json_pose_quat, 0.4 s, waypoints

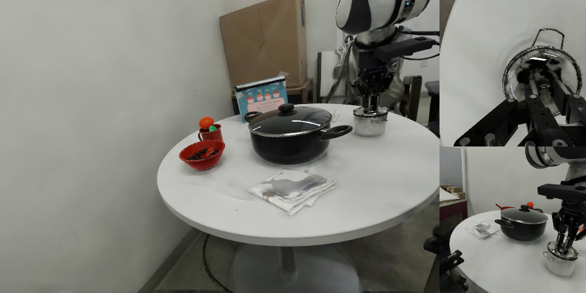R 462 -281 97, -2 1 -100, 46 89 0, 19. Camera 184 462 345, 79 -47 -40, -58 -79 -21
{"arm": {"position": [0.462, -0.281, 0.097], "rotation": [0.013, -0.239, -0.971, -0.003], "gripper": 0.019}}

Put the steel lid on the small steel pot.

{"arm": {"position": [0.461, -0.282, 0.092], "gripper": 0.000}}
